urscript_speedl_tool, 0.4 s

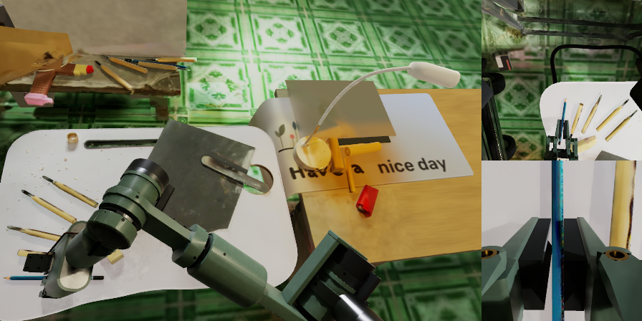R -245 683 117, -47 88 -1, -2 0 100, 7. L -530 376 71, 1 100 1, -15 -1 99, 75. Camera 703, 14 86 50, 99 -16 0

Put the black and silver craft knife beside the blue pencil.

speedl(in_tool([0.014, 0.000, -0.068, -0.01, 0.00, 0.01]), a=5) # right
rq_move(173) # right
speedl(in_tool([0.000, 0.000, 0.000, 0.00, 0.00, 0.00]), a=5) # left
rq_move(0) # left
